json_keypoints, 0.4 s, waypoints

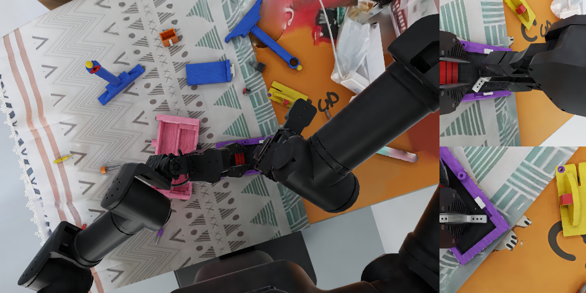R 203 -169 25, -3 1 -100, -76 -65 1, 10. L 214 -111 27, -13 -70 -71, -98 18 0, 32. Camera 271 -55 808, -1 -1 -100, -31 -95 1
{"right": {"points": [206.4, -170.8, 144.5, 214.7, -159.5, 24.4, 191.9, -179.1, 24.7]}, "left": {"points": [229.9, -27.8, 111.9, 189.1, -106.6, 27.2, 239.8, -116.1, 27.2]}}

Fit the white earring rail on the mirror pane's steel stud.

{"right": {"points": [206.4, -170.4, 142.5, 206.4, -161.1, 22.4, 198.5, -179.5, 22.6]}, "left": {"points": [229.6, -27.9, 112.0, 204.5, -109.6, 27.3, 224.1, -113.3, 27.3]}}
